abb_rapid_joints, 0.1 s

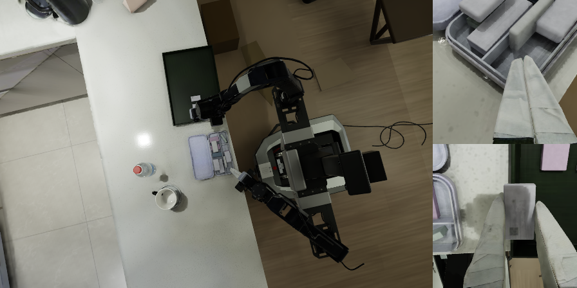R joints 3 114 -58 14 -4 5, 368 -318 60, 30 -3 -95, -5 -100 1, 21. L joints -51 147 -41 -83 0 3, 315 -58 21, 57 -72 -40, -79 -62 0, 0. Camera 389 -92 1234, -2 -9 -100, -97 23 0
T_ROB_R: MoveAbsJ [3.4,114.1,-57.8,13.7,-3.5,5.2], vmax, fine, tool0;
T_ROB_R: g_MoveTo 20.6;
T_ROB_L: MoveAbsJ [-51.3,146.8,-41.3,-83.4,0.0,3.1], vmax, fine, tool0;
T_ROB_L: g_MoveTo 0.0;

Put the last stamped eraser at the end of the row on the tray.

T_ROB_R: MoveAbsJ [-2.1,114.3,-58.1,12.4,-1.4,1.7], vmax, fine, tool0;
T_ROB_R: g_MoveTo 14.2;
T_ROB_L: MoveAbsJ [-51.3,147.1,-40.9,-82.3,-0.1,3.1], vmax, fine, tool0;
